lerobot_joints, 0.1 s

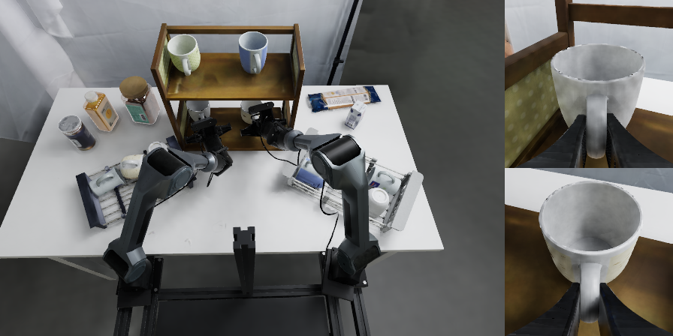R joints 45 123 -71 44 -12 -36, 494 -59 75, 75 27 -60, 31 -95 -4, 13. L joints -42 132 -72 -69 -63 32, 500 135 81, 92 33 -20, 34 -94 1, 13. Camera -162 -22 900, 49 -2 -87, -2 -100 0
{"right_j1.pos": 45.4, "right_j2.pos": 123.5, "right_j3.pos": -70.9, "right_j4.pos": 43.8, "right_j5.pos": -12.2, "right_j6.pos": -36.3, "right_grip.pos": 13, "left_j1.pos": -42.2, "left_j2.pos": 132.0, "left_j3.pos": -71.6, "left_j4.pos": -69.3, "left_j5.pos": -62.7, "left_j6.pos": 31.5, "left_grip.pos": 13}

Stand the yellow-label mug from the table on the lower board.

{"right_j1.pos": 45.5, "right_j2.pos": 124.9, "right_j3.pos": -71.0, "right_j4.pos": 39.7, "right_j5.pos": -13.7, "right_j6.pos": -33.4, "right_grip.pos": 0, "left_j1.pos": -42.1, "left_j2.pos": 132.3, "left_j3.pos": -71.5, "left_j4.pos": -69.0, "left_j5.pos": -62.0, "left_j6.pos": 31.8, "left_grip.pos": 0}
